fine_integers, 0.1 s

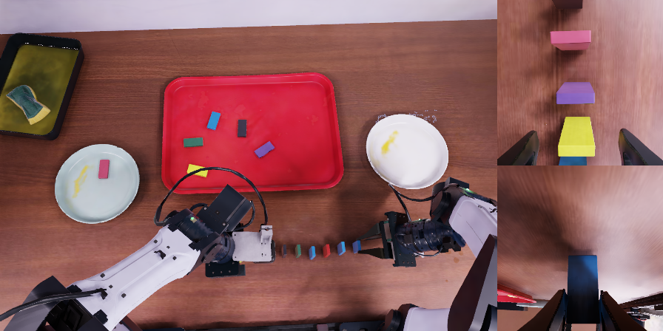R 179 -213 43, 2 67 -74, -100 -2 -5, 19. L 169 44 40, 0 -30 -95, -100 0 0, 53. Camera 27 28 902, 36 -1 -93, -4 -100 0
17911,-21259,4327,-18174,17484,6460,1923,16945,4412,4032,20573,-20509,3190,5268

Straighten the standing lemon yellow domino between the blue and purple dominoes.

17891,-21244,4322,-18178,17499,6463,1257,17022,4414,5734,20482,-20454,4170,5380
